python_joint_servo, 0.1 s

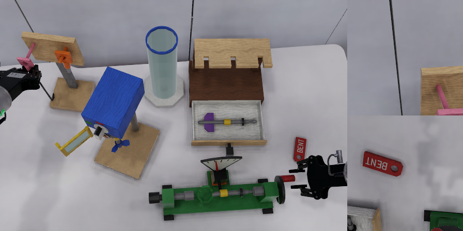R joints 21 58 43 84 119 -42 -98, 304 -257 98, 19 49 -85, -98 3 -20, 27. L joints -48 -60 -20 -71 -1 4 78, 573 307 203, 78 -19 -60, -24 -97 0, 14. Camera 133 33 914, 39 -4 -92, -9 -100 0
right.servo_j([0.368, 1.008, 0.745, 1.458, 2.074, -0.736, -1.707])
right.gripper.move(0.027)
left.servo_j([-0.846, -1.044, -0.351, -1.247, -0.009, 0.077, 1.368])
left.gripper.move(0.014)

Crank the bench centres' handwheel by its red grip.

right.servo_j([0.392, 1.063, 0.717, 1.426, 2.044, -0.707, -1.694])
right.gripper.move(0.026)
left.servo_j([-0.853, -1.052, -0.348, -1.228, -0.010, 0.068, 1.368])
left.gripper.move(0.000)
